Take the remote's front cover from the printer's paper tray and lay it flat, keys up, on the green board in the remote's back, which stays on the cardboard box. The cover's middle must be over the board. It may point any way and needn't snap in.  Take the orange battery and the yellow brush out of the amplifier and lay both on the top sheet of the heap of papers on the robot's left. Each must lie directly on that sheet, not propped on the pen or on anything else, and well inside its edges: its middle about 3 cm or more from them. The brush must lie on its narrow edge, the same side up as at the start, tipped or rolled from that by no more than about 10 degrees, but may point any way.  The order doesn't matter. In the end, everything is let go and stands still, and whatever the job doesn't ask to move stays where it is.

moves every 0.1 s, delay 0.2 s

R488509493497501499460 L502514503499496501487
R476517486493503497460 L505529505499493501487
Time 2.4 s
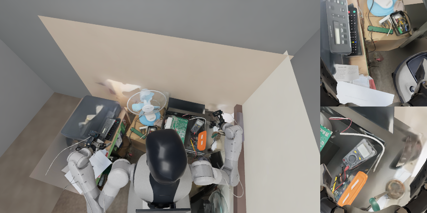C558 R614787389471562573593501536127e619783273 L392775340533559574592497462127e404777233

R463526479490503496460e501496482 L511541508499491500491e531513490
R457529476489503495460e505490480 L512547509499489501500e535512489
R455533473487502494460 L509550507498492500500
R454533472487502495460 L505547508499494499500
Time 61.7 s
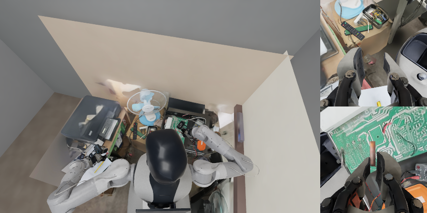C558 R543803363451581532559505580007e630755289 L398802326566546560567499426030e379715241

R440495502503484507494 L547488533501518501500e485505538
R439498501503484507494 L547489532500519501500e486507544
R440498500503483506494 L547491531500519501500
R440498500503483506494 L545490532500519501500
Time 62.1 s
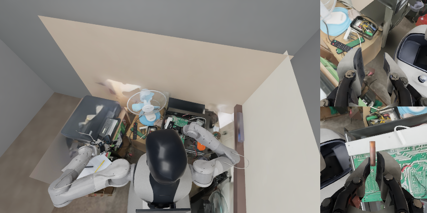C558 R519799363437574522538505592007e619770303 L415798339578548542547500412030e373718253

R441498501503484506494 L544489532500519501500
R441499500502484506494 L545488533501518501500
R442498500502484506494e454516528 L546489533501517501500
R453498501502487505494e460513521 L549492526501513501500
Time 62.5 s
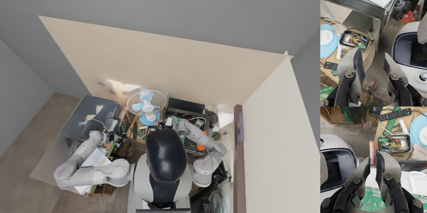C558 R495799362427568508514503599007e604779316 L433795351585549518522499402030e369725272

R463499501502490504494 L552495519501510501500
R481501501501495502494 L552500509501506500500
R493500501 L552503504
L543507498e506514517
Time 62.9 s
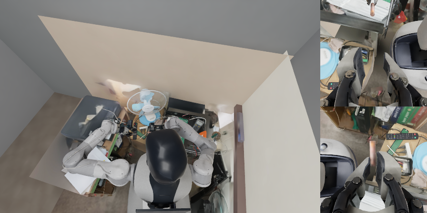C558 R478798362422563497497501600007e591783324 L453793361586551505506499400030e371732290

L535508496e506514514
L527508498
L523507498
L513505499
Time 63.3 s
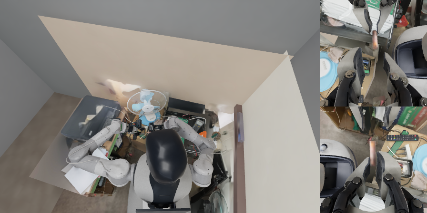C558 R477798362422563497497501600007e589783325 L468795362586551504505500400030e373737298

L505502498
hold
hold
hold
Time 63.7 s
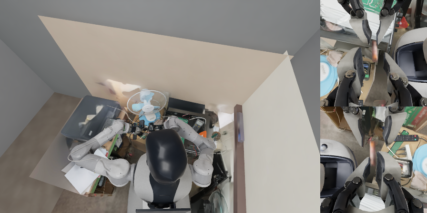C558 R477798362422563497497501600007e589783325 L473796362586550504504500400030e374738300

hold
L499503499499499500471
L498504498499499500471
L498504498499499500482
L499502499500500500494
L499501499500500500494
